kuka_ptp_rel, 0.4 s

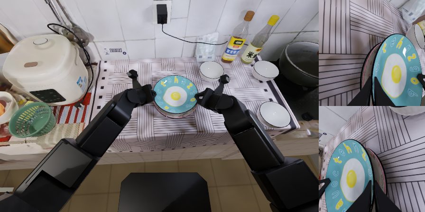R joints -5 18 21 -98 -58 -26 40, 551 -134 65, 65 43 -62, -7 -78 -62, 4. L joints 14 -16 -34 93 62 27 -38, 565 53 65, 57 -53 -63, -5 -78 62, 5. Torso joints 20. Base. Camera 219 27 572, 49 0 -87, 0 -100 -1

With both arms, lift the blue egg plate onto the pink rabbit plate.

R: PTP_REL {A1 0.22, A2 -0.16, A3 0.19, A4 0.26, A5 0.00, A6 -0.57, A7 0.13}
R: GRIP(15.4)
L: PTP_REL {A1 -0.07, A2 0.23, A3 -0.26, A4 -0.44, A5 -0.11, A6 0.04, A7 -0.13}
L: GRIP(15.5)
